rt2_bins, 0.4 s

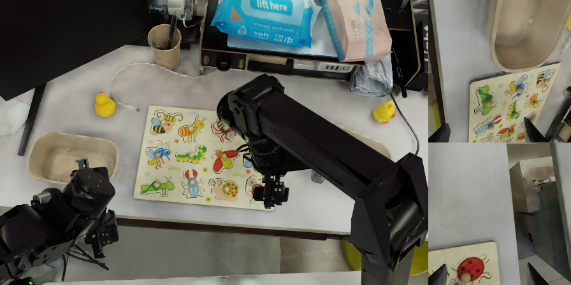R 241 -135 90, -25 -32 -91, -97 15 21, 59. L 206 187 107, 52 -12 -85, 85 15 50, 60. Camera -3 -2 850, 40 -1 -91, 3 -100 2

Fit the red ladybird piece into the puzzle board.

1 128 128 128 128 128 128 79 128 128 128 128 128 128 78
